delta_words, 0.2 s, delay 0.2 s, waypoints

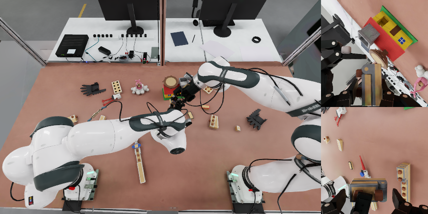R 93 775 422, -64 72 -26, 75 66 -2, 83. L 84 774 422, 4 37 93, -66 70 -25, 43. Camera 1046, -1 90 44, 100 1 0

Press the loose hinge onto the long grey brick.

R left 4 down 3 away 4 tipnear 1 tipleft 1 open 1 L right 0 tipright 1 close 40
